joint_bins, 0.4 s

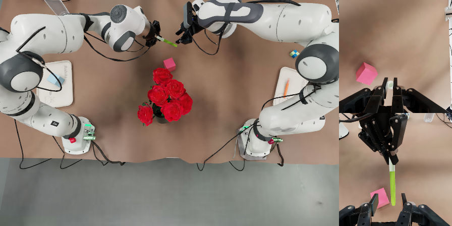R joints -1 15 41 -120 45 149 -89, 469 -54 231, -1 64 -77, 100 1 0, 49. L joints -23 10 -23 -127 4 166 -109, 470 51 228, 32 -38 -87, 80 -38 46, 15. Camera -158 -11 1122, 23 0 -97, 1 -100 0

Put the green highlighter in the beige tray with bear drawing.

145 149 121 137 114 144 137 103 128 128 128 128 129 128 128 0
